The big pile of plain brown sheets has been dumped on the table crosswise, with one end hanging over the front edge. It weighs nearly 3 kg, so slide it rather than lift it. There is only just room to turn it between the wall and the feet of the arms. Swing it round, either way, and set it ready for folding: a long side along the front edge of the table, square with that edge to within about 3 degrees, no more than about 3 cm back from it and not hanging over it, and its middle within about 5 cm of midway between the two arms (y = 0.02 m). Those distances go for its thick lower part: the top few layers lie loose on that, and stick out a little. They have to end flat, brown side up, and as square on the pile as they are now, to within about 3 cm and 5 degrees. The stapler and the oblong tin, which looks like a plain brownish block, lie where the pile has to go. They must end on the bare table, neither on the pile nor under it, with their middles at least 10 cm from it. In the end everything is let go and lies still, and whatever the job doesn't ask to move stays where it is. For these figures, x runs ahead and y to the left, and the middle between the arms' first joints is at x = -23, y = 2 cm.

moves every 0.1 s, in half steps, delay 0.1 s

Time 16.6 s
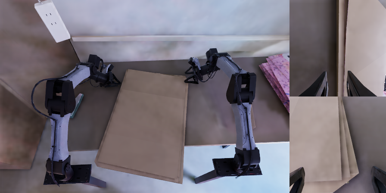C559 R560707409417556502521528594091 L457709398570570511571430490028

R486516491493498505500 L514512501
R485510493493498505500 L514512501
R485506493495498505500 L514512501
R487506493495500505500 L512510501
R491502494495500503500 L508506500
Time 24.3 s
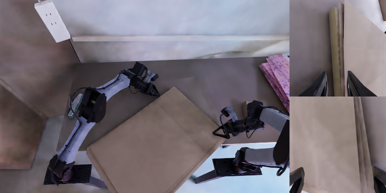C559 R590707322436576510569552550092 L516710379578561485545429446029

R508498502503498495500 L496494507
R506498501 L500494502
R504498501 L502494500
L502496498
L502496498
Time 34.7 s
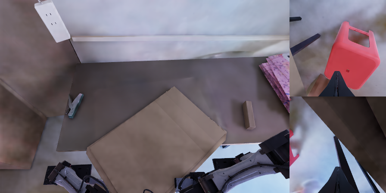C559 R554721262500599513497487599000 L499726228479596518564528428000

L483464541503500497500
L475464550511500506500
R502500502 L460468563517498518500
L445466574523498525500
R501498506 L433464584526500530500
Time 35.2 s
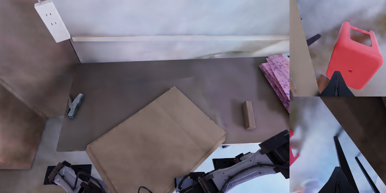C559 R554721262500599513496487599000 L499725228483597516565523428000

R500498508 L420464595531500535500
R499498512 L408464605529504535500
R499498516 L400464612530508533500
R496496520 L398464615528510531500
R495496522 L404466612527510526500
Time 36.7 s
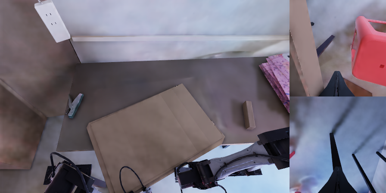C559 R555722274504599513497487599000 L477723247483596521548527416000

R484490527500498508500 L416476615526508520500
R484488527500498508500 L416478615526508520500
R482488529500500510500 L418478615527510518500
R482488527500498510500 L418480615527510518500
R484490527500498510500 L420480616525510516500
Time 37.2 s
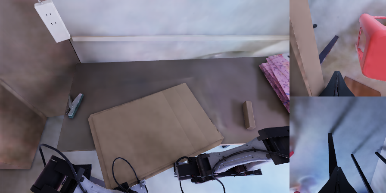C559 R555722279504599512497488599000 L470723255484597521541525412000

R484490527500498508500 L422482614525510516500
R483490529500498508500 L424484615526510514500
R483490529500498508500 L427486613524510513500
R483490529502498511500 L430486614524510513500
R482490529502498511500 L432486614524512511500
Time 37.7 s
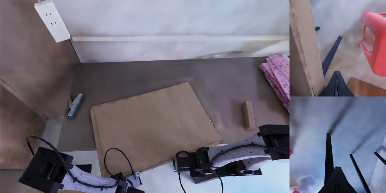C559 R555722284504599512496488599000 L464722264487597519535523409000

R482490529502498511500 L437488613523512509500
R483490531502500509500 L442488610523512507500
R483490531502500509500 L446488609521512507500
R483490531502500509500 L452490608522512505500
R481490531502498511500 L456490609522512503500
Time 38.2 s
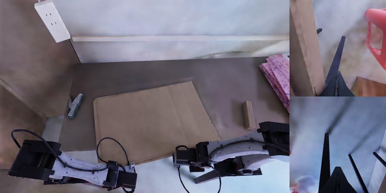C559 R555722289504599512497488599000 L458722275490598517528519406000

R481490531502498511500 L460492608524512501500
R486490538500498510500 L469492608525512499500
R491490543500498508500 L475490605525512497500
R496490546500498508500 L479488606525510497500
R497490544500496508500 L483488607526510495500
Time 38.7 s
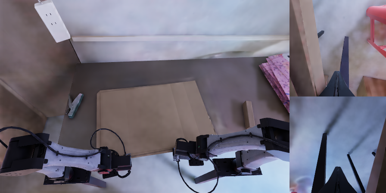C559 R556722296504599512498489599000 L454721285493599514520515403000

R499490545500496510500 L489488606528510494500
R498490547498496510500 L493486607528510492500
R495488550504498509500 L496486605528508492500
R491486553510500510500 L499484608529508490500
R480484555518500512500 L505484610529506488500
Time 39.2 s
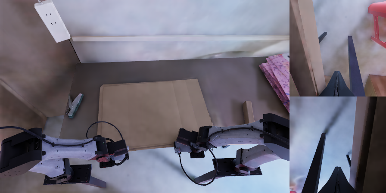C559 R558722303503600509496491600000 L451721295494599512512513402000

R473480560522502513500 L509482612531506488500
R466482564511504515500 L518484606520504484500
R462482574501506516500 L529486604508502481500
R455482584494504517500 L537488602498500479500
R450484600496504518500 L547490604495500476500
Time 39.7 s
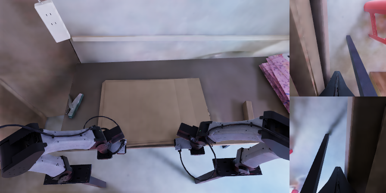C559 R558722303502600495496505600000 L448721300496600498508498400000

R450484602513504517500 L549492605511498476500
R449486604529506518500 L549494605529496478500
R458490583546506516500 L542498583545496481500
R466494564550506513500 L534500562550494486500
R473494551553506511500 L529502547552494489500
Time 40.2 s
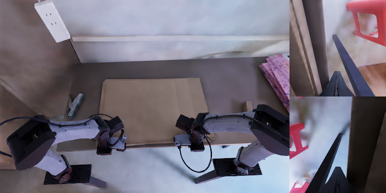C559 R558721303503599485495515599000 L448721300496599486506486401000

R473494551548506512500 L527500547546492487500
R477492540538508512500 L521496535537492488500
R480492528530508511500 L517496524531492488500
R483492521528506510500 L515496517528494492500
R486490517525506507500 L510496512522494492500
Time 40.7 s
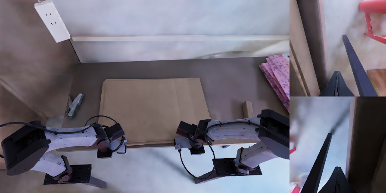C559 R558722303502600500494500600000 L449722300496600501506502400000

R487490512521506509500 L509496506516494493500
R489488506515506507500 L506496499514494493500
R490490500510506508500 L505496495512496492500
R491490496509506508500 L504496489508496491500
R493490496509506508500 L504496491506496493500
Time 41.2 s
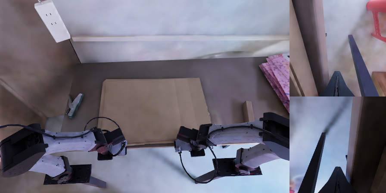C559 R558722303503600508494492600000 L448722299495600508506509401000

R490490500507506508500 L505496495506496493500
R489490506507506508500 L506496499504496493500
R486490507504506509500 L504496501504498493500
R487490505504506509500 L506496501502498492500
R487490505502504509500 L506496499502498492500
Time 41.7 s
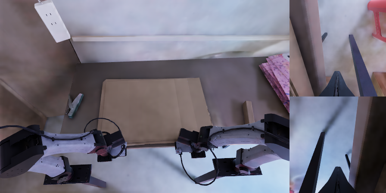C559 R559722302503600509495491599000 L448722298495599510507510401000

R487492505503504507500 L506496501502498492500
R491494502 L506498501501498494500
R495496503 L504500499
R495496503 L504500499
R496498501
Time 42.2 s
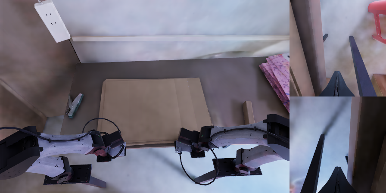C559 R558721302501599510497490599000 L449721298497599511508511401000

R496498501
R496498501
hold
hold
hold
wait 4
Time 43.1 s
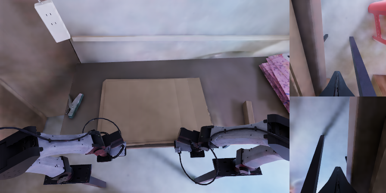C559 R557721303500599511497489599000 L449721298497599511508511401000

hold
R503480468 L501480467
R504460435 L502460435
R505418428500500500540 L501420431500500500540
R512388443498506498540 L489392445499494504540
R520372472497512493540 L489366473499490506540
R531370488498510489540 L486358489498490508540
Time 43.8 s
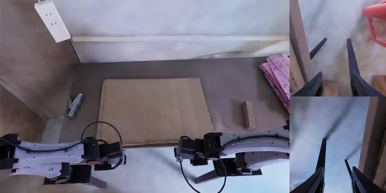C559 R552704292492599512494488599046 L453706288504599512506512401046

R542418495497508483540 L475404495497492514540
R546466496498504481532 L466454495496496518532
R544500495498502481516 L464492494496498518516
R531508497497502485507 L476498497497498512507
R521508498498502489500 L490498500498498508500
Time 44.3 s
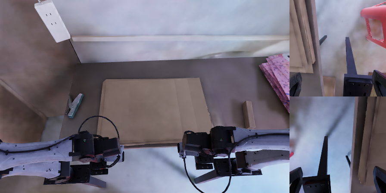C559 R555692292497599511497489599097 L451694287500599511508511401097

R515506499500502492500 L494498501
R511506498499502494500
R508506500 L502496502
R504506501 L506496501
R502506500 L506496501
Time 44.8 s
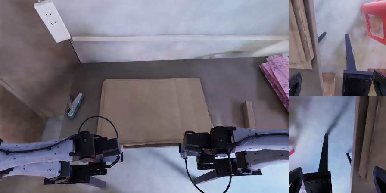C559 R557693291499599511497489599097 L449694287498599511508511401097

R502506500 L504498501
R502504500
hold
hold
hold
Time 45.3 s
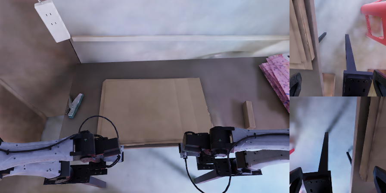C559 R557693291500599511497489599097 L450694287498599511508511401097

R508500510496514507494
R516500520491528512494
R521498527488540518500
R517492526487544524500
R514494521484544525500
R512496519484544525500
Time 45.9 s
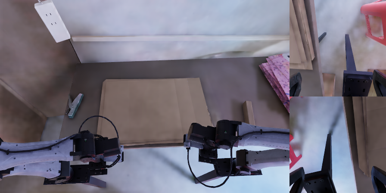C559 R563694298497600507522494597092 L450694287498599511508511401097

R512496519484544525500
R510494519484542527500
R508494520484542527500
R508494522484542527500
R506494522486542528500
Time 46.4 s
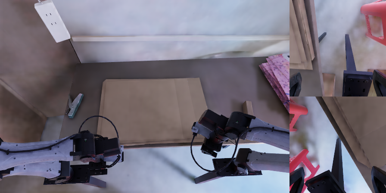C559 R569695304487599502552505585092 L450694287498599511508511401097

R506492522486542528500
R506492522487540530500
R505490524487540530500
R507492524487540530500
R505490526487540530500
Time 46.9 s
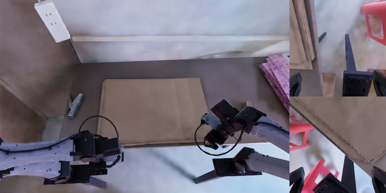C559 R575695309476597500575519563092 L450694287498599511508511401097

R505492526490540528500
R502492527490538528500
R502494529492538529500
R503496531492540529500
R503500531490540528500
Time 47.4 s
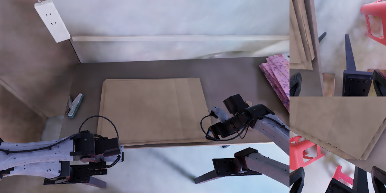C559 R580696315465594502588532535092 L450694287498599511508511401097

R503502533490542528500
R501506535492540529500
R501510535494540529500
R497518532499526524500
R494522529503514517500
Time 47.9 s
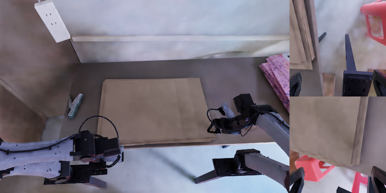C559 R585700319456589506590544506092 L450694287498599511508511401097

R490520528505504513500
R490514527508500510500
R489510524510498510500
R488508520510498510500
R488510516508498510500
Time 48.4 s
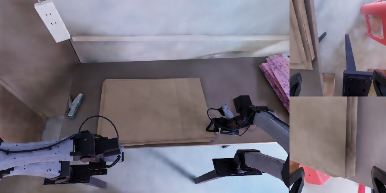C559 R585706321454589506589546503092 L450694287498599511508511401097

R487510514509498508500
R487508514509498508500
R487504514509498508500
R489498514507500508500
R489494512507500508500
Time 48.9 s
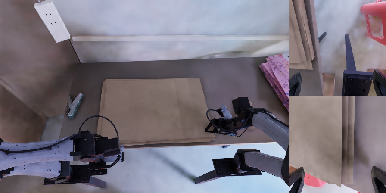C559 R585709322454588507589546504092 L450694287498599511508511401097

R490492510505498507500
R490492508505498507500
R490492506505498507500
R490492506505498507500
R493494505503498507500
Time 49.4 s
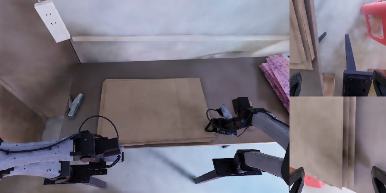C559 R584708323452588508588548504092 L450694287498599511508511401097

R495496503
R498498502
hold
hold
hold
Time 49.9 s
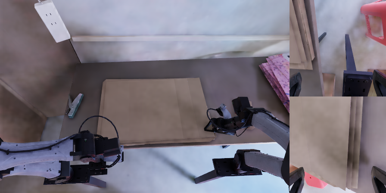C559 R583708323450586508587550506092 L450694287498599511508511401097

hold
R490504500
R478508499
R469508500
R466508497
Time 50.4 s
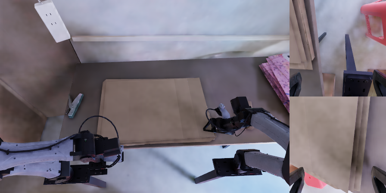C559 R580708323450586508586550509092 L450694287498599511508511401097

R471500494495506505500
R472494490494506511500
R471488483490504516500
R462482476489498522500
R457478472488496526500
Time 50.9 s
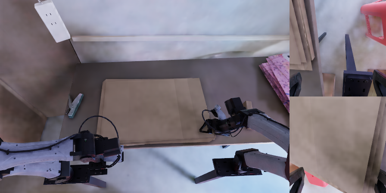C559 R577709321449586506586551506092 L450694287498599511508511401097

R449472469487494532500
R442470465489494532500
R435468459489492534500
R429468458489492534500
R428466462489492534500
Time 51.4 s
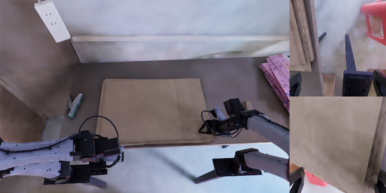C559 R575709320449586505586551507092 L450694287498599511508511401097

R437466468489494534500
R444468474490496535500
R465478490497498522500
R480488500502500511500
R483490503502500509500
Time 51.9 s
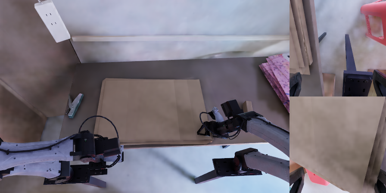C559 R573709318448586504586551505092 L450694287498599511508511401097

R495490505503502507500
R507490508505502505500
R512492509506502501500
R517492508
R519494506505500497500
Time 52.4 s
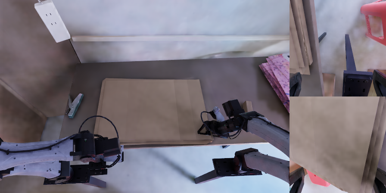C559 R574708319448585506585552505092 L450694287498599511508511401097

R519494506505500495500
R519494506505500495500
R521494509506500493500
R518494510506502493500
R514492509506500493500
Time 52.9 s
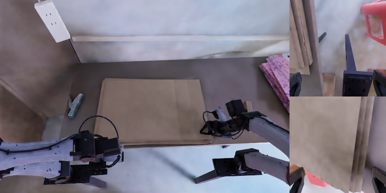C559 R577709319448585507586551504092 L450694287498599511508511401097

R510492510505500495500
R510492510505500495500
R508494510505502495500
R507494508503502495500
R507494508503502495500
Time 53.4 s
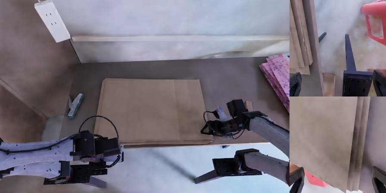C559 R578708320449586507586550505092 L450694287498599511508511401097

R505496507
R503498503
hold
hold
hold
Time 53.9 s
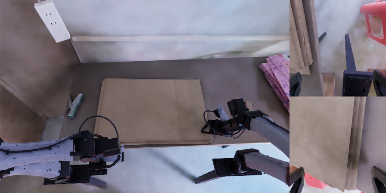C559 R579708320451587509587549506092 L450694287498599511508511401097

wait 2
R516474501
R536448502
R547414502502498502506
R545400491500492502506
R534394477495488503500
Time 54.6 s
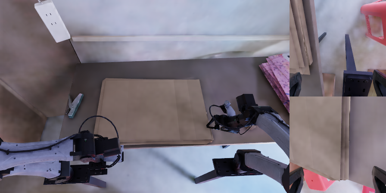C559 R587696325453587515588547502097 L450694287498599511508511401097

R524394466491486504500
R508430463489488506500
R495468464488488508500
R489500465486490509500
R489504477490492508500
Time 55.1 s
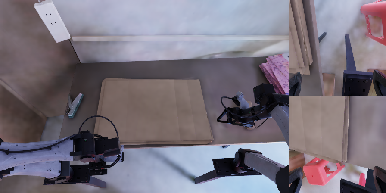C559 R591682323454588512589546505097 L450694287498599511508511401097

R491504486494496509500
R490504490494496507500
R491504492496498507500
R493504494497498505500
R495504495
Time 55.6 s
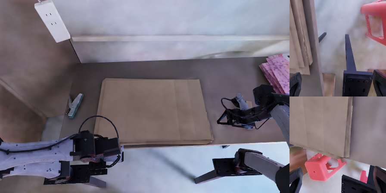C559 R590682321451587509587549506097 L450694287498599511508511401097

hold
hold
hold
hold
hold
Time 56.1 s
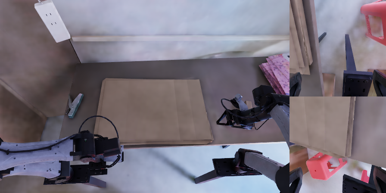C559 R590683321450586509587550506097 L450694287498599511508511401097

hold
hold
hold
hold
hold
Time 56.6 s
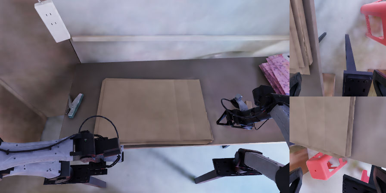C559 R590683321450586509587550506097 L450694287498599511508511401097

hold
hold
hold
hold
hold
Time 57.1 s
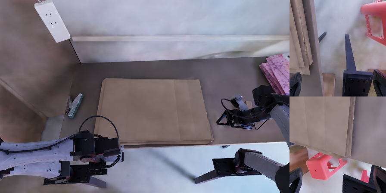C559 R590683321450586509587550506097 L450694287498599511508511401097

done
